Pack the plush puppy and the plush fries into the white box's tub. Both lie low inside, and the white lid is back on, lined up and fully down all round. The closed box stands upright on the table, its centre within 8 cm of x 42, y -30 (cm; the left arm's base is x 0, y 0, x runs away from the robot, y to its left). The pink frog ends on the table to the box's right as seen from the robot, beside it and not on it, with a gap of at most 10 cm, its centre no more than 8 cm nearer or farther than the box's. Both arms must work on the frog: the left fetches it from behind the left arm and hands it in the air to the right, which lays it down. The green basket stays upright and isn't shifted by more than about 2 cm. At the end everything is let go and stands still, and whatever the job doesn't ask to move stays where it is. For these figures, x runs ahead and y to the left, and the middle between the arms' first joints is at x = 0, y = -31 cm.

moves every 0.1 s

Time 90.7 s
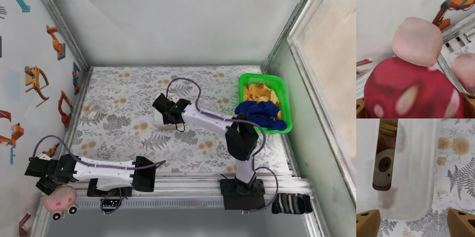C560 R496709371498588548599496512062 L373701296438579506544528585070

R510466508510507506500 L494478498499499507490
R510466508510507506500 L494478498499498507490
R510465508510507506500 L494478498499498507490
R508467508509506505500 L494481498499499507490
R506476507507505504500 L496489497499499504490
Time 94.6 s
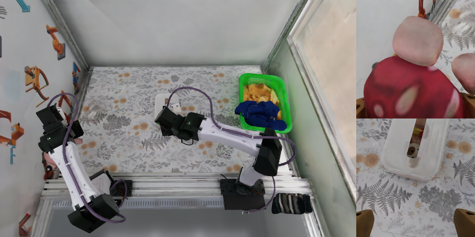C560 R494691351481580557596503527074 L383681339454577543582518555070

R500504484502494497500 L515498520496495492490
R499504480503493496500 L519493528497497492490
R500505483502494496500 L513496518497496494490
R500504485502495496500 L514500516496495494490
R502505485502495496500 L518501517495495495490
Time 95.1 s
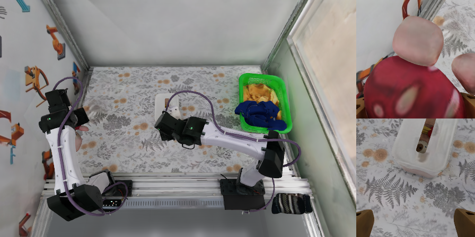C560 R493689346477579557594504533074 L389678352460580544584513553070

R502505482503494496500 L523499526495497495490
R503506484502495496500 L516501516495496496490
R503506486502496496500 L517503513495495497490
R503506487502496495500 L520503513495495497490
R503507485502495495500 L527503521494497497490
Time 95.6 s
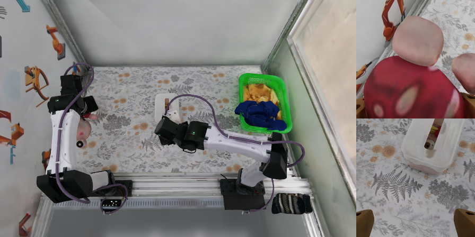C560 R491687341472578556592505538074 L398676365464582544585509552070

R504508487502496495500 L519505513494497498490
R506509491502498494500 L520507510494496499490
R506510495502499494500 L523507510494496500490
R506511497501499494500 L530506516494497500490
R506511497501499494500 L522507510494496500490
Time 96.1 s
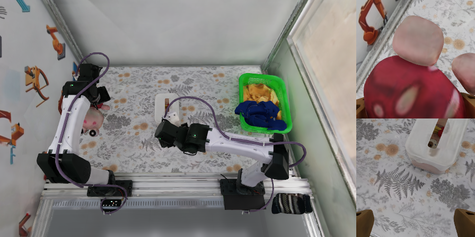C560 R491686339471577557592504540074 L409676376467583545587507550070

R506511497501499494500 L521509506494496500490
R505510497501499495500 L524509505494496501490
R503507498501499496500 L531509510494497502490
R502504499 L524509506494497502490
L523511503494497502490
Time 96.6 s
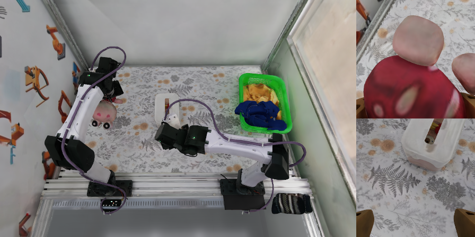C560 R493689338474578557591500541074 L421678384469584545587506549070

L525511501494496503490
L533511504494498503490
L525512501494498504490
L523514498494497504490
L524514497494496505490
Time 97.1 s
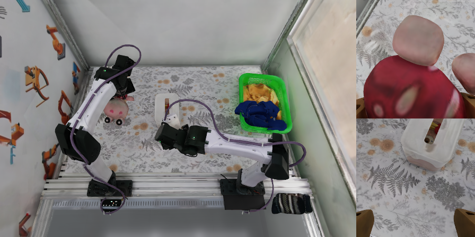C560 R493689338475578557591499541074 L434680390471584546588505548070

L533514500495497505490
L525514496495498505490
L523515493494497505490
L524514493495497506490
L532515495496498506490
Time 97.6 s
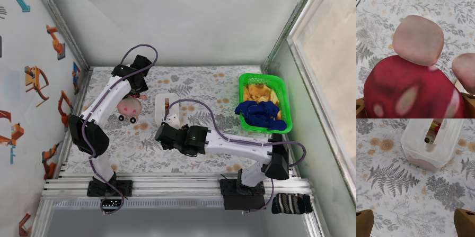C560 R493689338475578557591499541074 L448683393472583547588503547070

L524516492495498506490
L522517489495498507490
L523516490496497507490
L530517490497498507490
L523516488496498507490
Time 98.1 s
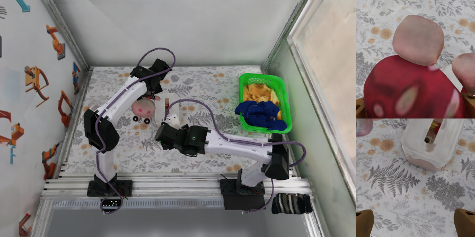C560 R493689338475578557591499541074 L464687394473583549590502544070

L521518487496498508490
L522517487497498508490
L526517487498498508490
L521517485497499508490
L515517484496498509490
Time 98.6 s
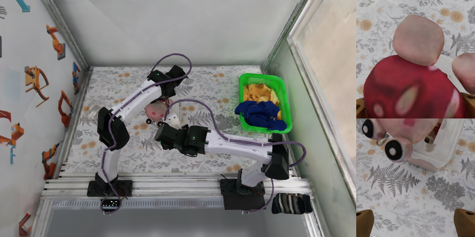C560 R493689338475578557591499541074 L478691393475582552590501543070

L508514485497498509490
L507513486497498509490
L506514484496498509490
L504513486496498509490
L500513486496498510490
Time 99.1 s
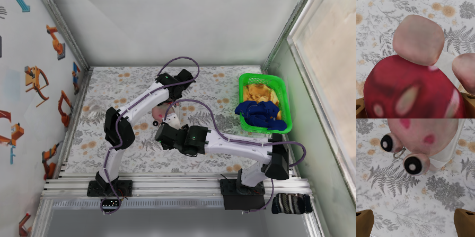C560 R493689338475578557591499541074 L485693392476581553590499543069

L497512486496499510490
L496511486496499510490
L497511487496499510490
L498512487496499510490
L496512488496499510490
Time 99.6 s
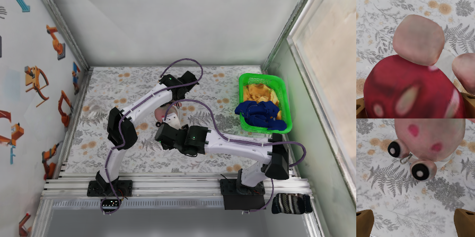C560 R493689338475578557591499541074 L488694391476581553590499543069

L492511487496499510490
L490509488496498510490
L489508489496498510490
L489508489496499510490
L489509489495499510490
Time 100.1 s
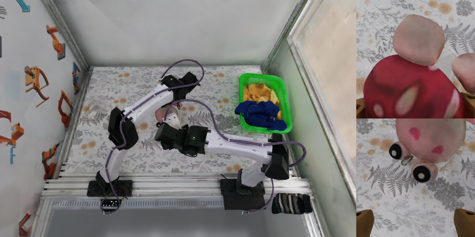C560 R493689338475578557591499541074 L488695391474581553590500543069

L490509489495499510490
L491507491496499508490
L493503493497500505490
L495499496
L496498498
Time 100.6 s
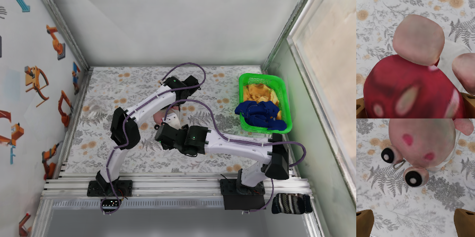C560 R493689338475578557591499541074 L486697388468580550590509544069

L498498499
L499498499
hold
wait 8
R496510510499501500500
R492519521499502501500
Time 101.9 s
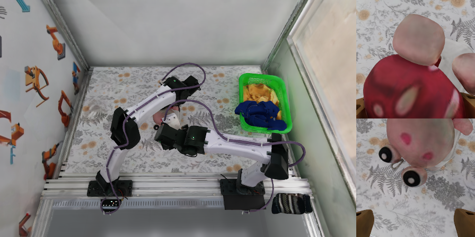C560 R493690339476578557591498541074 L486697388467580550590509544069

R492518519
R489516522500501503500
R485511521501500505500 L500498500
R484509520501500506500 L500498501
R485510519501500506500 L501498501
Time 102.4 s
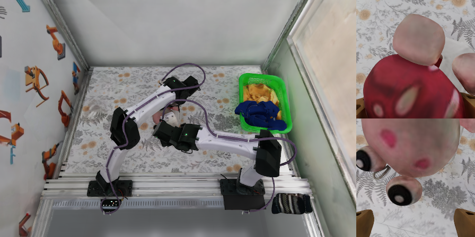C560 R492699345480580557592495538074 L486697388467580550589510544069

R486508516501499506500
R486505515501499506500
R488502512501499505500
R489501511500499505500
R490502510500499505500
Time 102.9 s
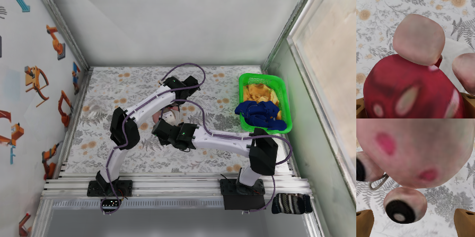C560 R490703348479579558592496538074 L486697388467580550590509544069

R491503511500499505500
R491504511500499505500
R491504511500499504500
R491502510500499504500
R491500508501499505500
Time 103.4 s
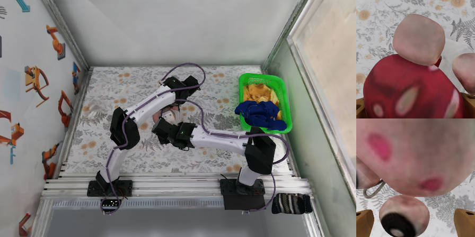C560 R489705350479579557592496538074 L486697388468580550590509544069

R492497507501499505500
R493496506501500505460
R493496506500500505460
R494496506500500505460
R496495506501500504461
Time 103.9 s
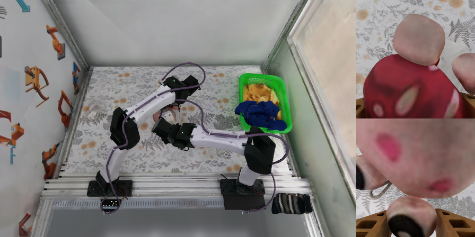C560 R488706350478579557592497539036 L486697388468580550590508544069

R496495506501500503463
R496496505501501503465
R496496504501501503465 L500501498
R497496503501501503466 L500501497
R497496503 L500501497
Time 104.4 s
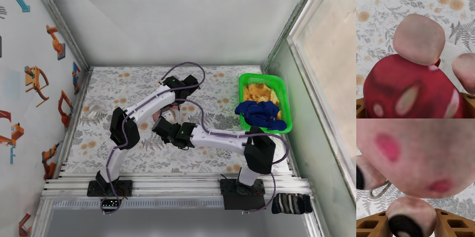C560 R488706351477579557592498540035 L486697389468580551589508544069

R497497503 L500502497
R498497503 L501502497
R498497502 L501502497
R498497502 L501502497
R499497502 L501502497
R499497502 L501502497
R499498502 L501502497
R499498502 L501502497
R499498502 L501502497
R499498502 L501502497499500500525
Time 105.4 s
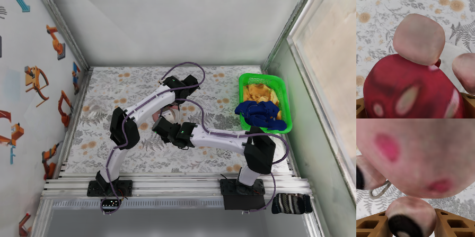C560 R488705351476579557592499540035 L486697389467580551589508544070

R499498502 L501502497499500500525
R499498501 L501502497499500500521
R503497503 L499501498
R504498502 L499501499
R504498502
R503498502
R503498502
R503498502
R503498502
R503498502 L497486497502499499500
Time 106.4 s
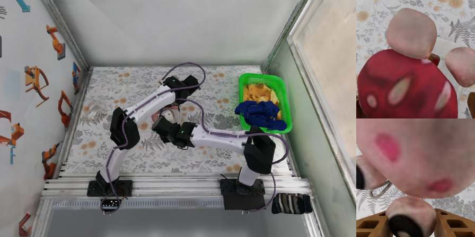C560 R487705351474579556591501540034 L486697388468580551590508543093

R503498502 L495471495504499498500
R503498501 L495470494504499498500
L488464491504500498500
R499501496497498500490 L481462490504500498500
R499503494496498500490 L478467493504500500500
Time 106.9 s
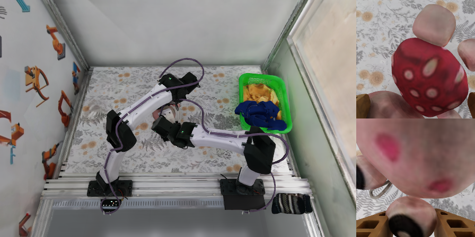C560 R487704354476576561593499537034 L485686384473581552590503543093

R511503496494497500490 L466476492503499502500
R522501499492496500490 L459491491501499504500
R531500500490495501490 L454500491500499505500
R525499496491493501490 L466499499502499503500
R526500493490491501490 L471496503503500501500
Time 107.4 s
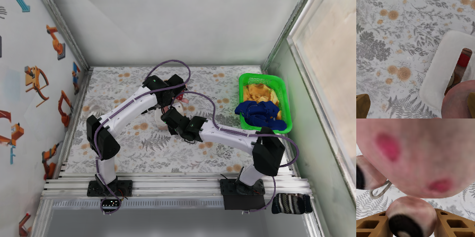C560 R497701360477576560595504532034 L470683375468582548589508545093

R530503492489489500490 L472496503503501501500
R537505493487488500490 L467499500502502502500
R527504491489489500490 L475498504504501501500
R524504489489487500490 L487496510505502501500
R524505488488486501490 L498498514505502500500
